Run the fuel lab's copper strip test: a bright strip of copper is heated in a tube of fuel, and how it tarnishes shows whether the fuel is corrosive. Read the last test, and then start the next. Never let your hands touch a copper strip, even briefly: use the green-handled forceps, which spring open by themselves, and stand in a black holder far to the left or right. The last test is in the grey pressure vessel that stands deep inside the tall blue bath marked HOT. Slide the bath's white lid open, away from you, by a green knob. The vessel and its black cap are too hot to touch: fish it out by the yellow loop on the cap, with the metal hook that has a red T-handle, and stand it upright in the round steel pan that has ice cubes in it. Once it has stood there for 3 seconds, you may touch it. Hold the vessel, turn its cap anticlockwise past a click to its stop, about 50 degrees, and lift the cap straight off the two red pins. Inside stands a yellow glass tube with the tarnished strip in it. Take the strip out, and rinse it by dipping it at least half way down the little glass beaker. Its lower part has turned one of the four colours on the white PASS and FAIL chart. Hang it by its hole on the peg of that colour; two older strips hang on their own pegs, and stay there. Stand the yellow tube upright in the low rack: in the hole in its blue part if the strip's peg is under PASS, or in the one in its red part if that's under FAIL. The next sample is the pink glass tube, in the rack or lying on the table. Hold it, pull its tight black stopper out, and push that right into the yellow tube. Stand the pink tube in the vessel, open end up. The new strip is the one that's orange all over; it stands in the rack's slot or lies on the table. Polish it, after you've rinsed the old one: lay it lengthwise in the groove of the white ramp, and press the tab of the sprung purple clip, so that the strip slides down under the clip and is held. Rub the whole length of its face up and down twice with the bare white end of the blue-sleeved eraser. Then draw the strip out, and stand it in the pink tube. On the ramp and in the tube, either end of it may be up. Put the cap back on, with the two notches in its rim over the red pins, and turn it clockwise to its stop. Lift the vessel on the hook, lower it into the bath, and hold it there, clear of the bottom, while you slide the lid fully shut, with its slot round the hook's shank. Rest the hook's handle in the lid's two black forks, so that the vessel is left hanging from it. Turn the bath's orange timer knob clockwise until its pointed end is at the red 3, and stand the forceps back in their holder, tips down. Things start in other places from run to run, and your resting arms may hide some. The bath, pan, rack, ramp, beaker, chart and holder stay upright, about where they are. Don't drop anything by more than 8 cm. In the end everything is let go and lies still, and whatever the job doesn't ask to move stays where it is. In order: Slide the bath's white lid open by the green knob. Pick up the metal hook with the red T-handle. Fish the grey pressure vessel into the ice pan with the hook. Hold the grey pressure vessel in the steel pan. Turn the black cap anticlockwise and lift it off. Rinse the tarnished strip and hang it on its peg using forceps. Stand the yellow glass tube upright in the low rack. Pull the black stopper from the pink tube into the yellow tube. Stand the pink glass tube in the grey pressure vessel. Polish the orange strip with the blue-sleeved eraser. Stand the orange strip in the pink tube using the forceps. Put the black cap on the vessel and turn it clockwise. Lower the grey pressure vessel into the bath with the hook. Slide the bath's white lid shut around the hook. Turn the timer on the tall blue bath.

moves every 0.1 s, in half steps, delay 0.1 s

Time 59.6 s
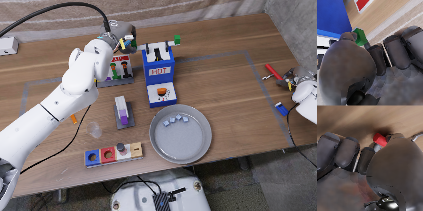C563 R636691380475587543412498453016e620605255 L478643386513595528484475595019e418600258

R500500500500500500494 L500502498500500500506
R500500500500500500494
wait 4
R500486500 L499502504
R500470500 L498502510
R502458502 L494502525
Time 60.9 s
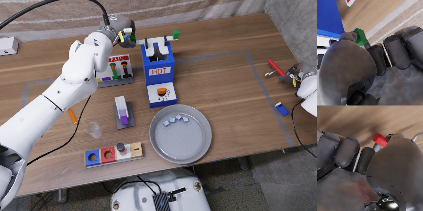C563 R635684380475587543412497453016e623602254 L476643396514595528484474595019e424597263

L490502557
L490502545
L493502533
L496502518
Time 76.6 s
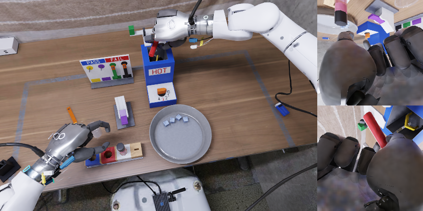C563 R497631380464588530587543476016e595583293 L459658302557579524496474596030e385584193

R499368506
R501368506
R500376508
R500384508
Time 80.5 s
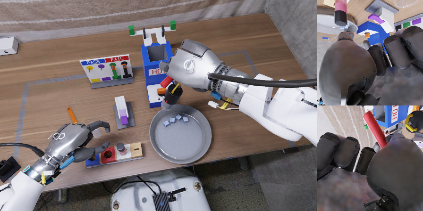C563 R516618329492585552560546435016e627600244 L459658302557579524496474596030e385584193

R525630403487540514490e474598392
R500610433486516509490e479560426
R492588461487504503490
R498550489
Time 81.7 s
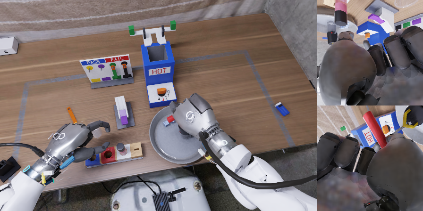C563 R519644317496587549544545423016e623616226 L459658302557579524496474596030e385584193

R501508496
R501508496
R500506498
R500504498
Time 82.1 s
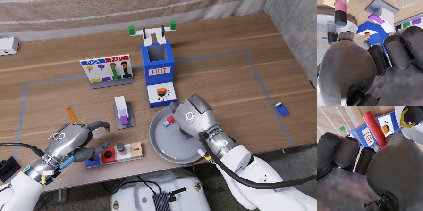C563 R519645317496587549544545422016e623616226 L459658302557579524496474596030e385584193

R498504498
hold
hold
hold
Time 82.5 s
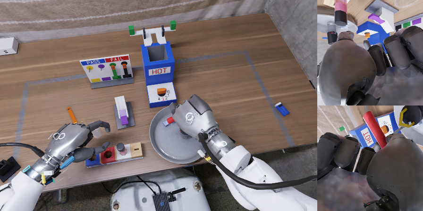C563 R519645317496587548544545423016e623616226 L459658302557579524496474596030e385584193

hold
R510500502
R518500502
R524500503
R524502503
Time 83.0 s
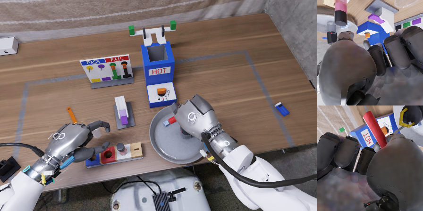C563 R521645317496588548544545422016e624613225 L459658302557579524496474596030e385584193

R524502503500500498490
R526500504
R516498503
R508498502
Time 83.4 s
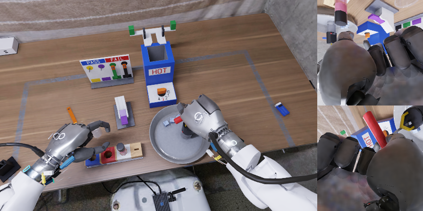C563 R525646317496588548545544422016e628608225 L459658302557579524496474596030e385584193

hold
hold
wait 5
R487498522
R476496544503500503490
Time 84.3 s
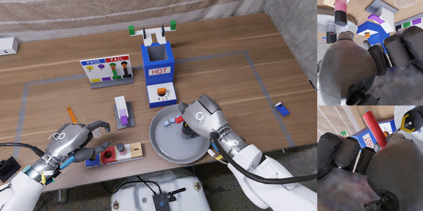C563 R525646318496588548545544422016e628608225 L459658302557579524496474596030e385584193

R482496535
R493498513
R496490499
R498480500
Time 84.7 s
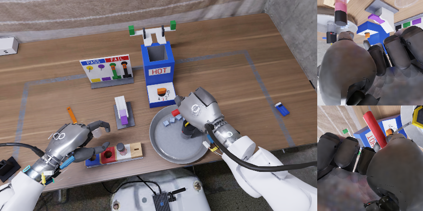C563 R523645323495587549544546423016e625611228 L459658302557579524496474596030e385584193

R497444505
R495416511
R479410559504506499490 L508486502e502500490
R463424603504510499490 L516472501498498500500e503494488
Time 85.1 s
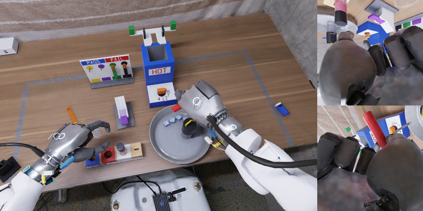C563 R522636325497588548544544422016e624611234 L459658302557579523496474597030e386585192

R448444628503514503490 L559470509495490497525
R444458635503516503490 L598478511493486494525
R442474635502516502490 L633494510490482490513
R442478633500516502490 L640510514488478489500e580672483
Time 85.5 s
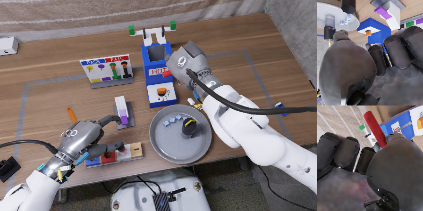C563 R513626352503587550534546418016e603622256 L474656305555580525485479597053e392598189

R444484633500518500490 L646524515485476484500e609678499
R444488633500518500490 L646534515483474482500
R445496631498518500490 L645548513483474484500
R445498631498518500490 L645558509483476486500
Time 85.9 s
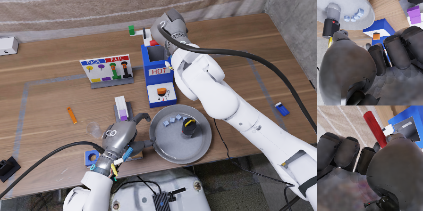C563 R504624378509587549522546414016e581621273 L499662310556578529465490593053e413627191

R448504624500514500490 L627570509486482489500
R453514615500510500490 L612574510488486491500
R469522577498508500490 L568562509493490496500
R482522547 L542544505496496499500
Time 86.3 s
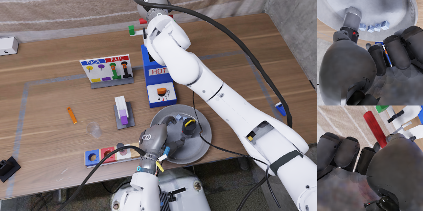C563 R496626400513587548515547413016e566615283 L520675312558576529455500589053e435639196

R489514520 L513524505
R495506505 L506508501
R494500499
R494498499
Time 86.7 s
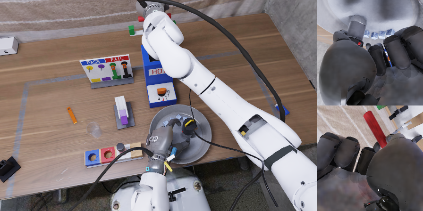C563 R495628403513587548514546412016e562613284 L522678312557577529454501589053e439641197

R494498499
R494498499
R496500499
hold
hold
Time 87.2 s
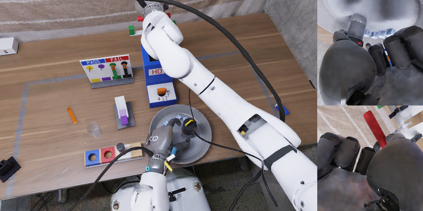C563 R495628402513587548515546412016e562613284 L522678313557577529454500589053e440641197

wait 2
R498516498 L510516508500496500500
R497534497 L521530515500494498500
R497546497 L524534511
R498550498 L519532508
R500540498 L511522506
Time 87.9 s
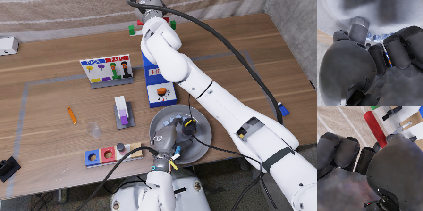C563 R494633402513587548515546413016e561614283 L525682315557576531452501588053e444642198

R500532498 L507514504
R500520498 L503506503500500500471
R500514498 L502502500500500500471
R502508500500500500525 L502502500500500500488
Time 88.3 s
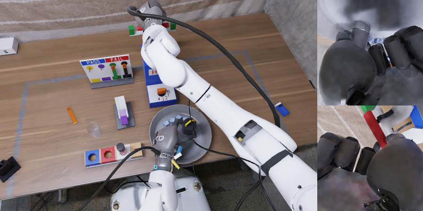C563 R494638402513587548515546412016e561616282 L527684316557576531452501588035e446642199

R500504500500500500525 L500502500500500500494
R500502500500500500518 L500502500500500500494
L500502500500500500494
L500502500500500500504
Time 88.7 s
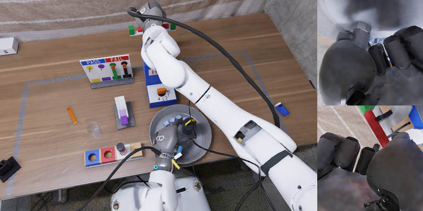C563 R494638402513587548515546412036e561616282 L527684316557576531452500588035e446642199

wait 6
R501492496 L500500498500500500490
R500486492
R497460477
R497438465500500502500
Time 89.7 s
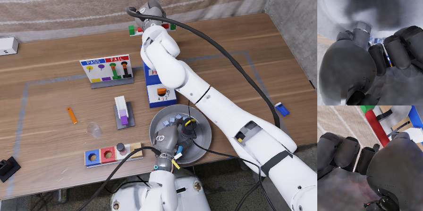C563 R494636400513587547515545412036e562617281 L527684316557576531452500588035e446642199

R508424434497502514500
R526422409495504523500
R545450389492506529527
R555474381491508533527
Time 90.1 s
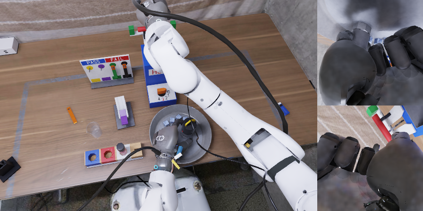C563 R497623384503590544506543410049e569622276 L527684316557576531452500588035e446642199

R562502376488508536514
R562514376487508540500
R565526379485510542500
R565532379485510542500
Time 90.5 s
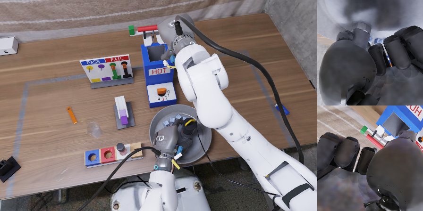C563 R507624363483591537492536407061e579631261 L527684316557576531452500588035e446642199

R567542381485512542500
R567548381485512542500
R566558383483510539500
R567564388486510538500
